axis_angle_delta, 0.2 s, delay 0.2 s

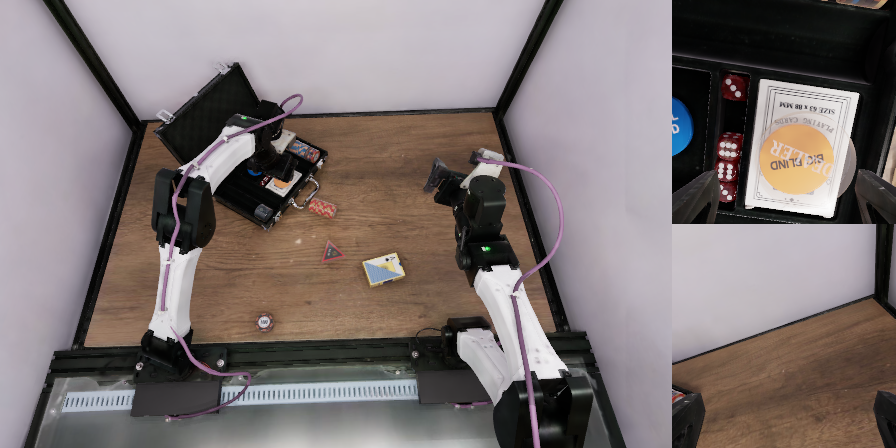R 330 -310 260, 97 -7 -25, -14 -95 -29, 89. L 488 100 64, 25 -13 -96, -43 -90 1, 71. Camera -162 -44 923, 49 -1 -87, -4 -100 -1

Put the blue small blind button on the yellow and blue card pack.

right position: 0.0 0.0 0.0
left position: 4.0 5.6 1.9; rotation: 0.01 -0.25 0.97 42.9; gripper: 7.0
